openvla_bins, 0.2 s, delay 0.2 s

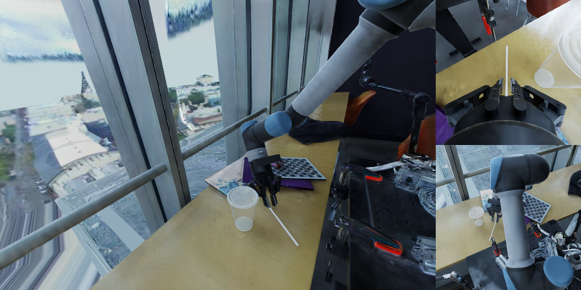R 189 204 592, 22 96 -19, -96 19 -19, 20. Camera 481, -10 -91 -40

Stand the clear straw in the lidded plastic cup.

129 132 127 128 128 128 59
